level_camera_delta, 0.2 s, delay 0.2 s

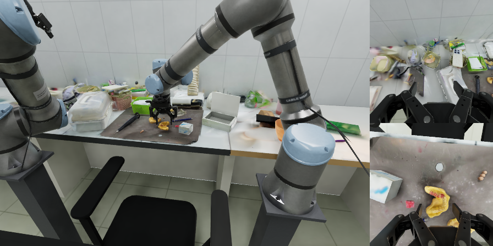R -109 470 835, 0 100 -1, -100 0 5, 73. L -656 61 927, 6 87 49, 99 3 -17, 88. Camera 484, 0 49 87, 100 0 0

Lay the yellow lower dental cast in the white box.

R500502500500500500458
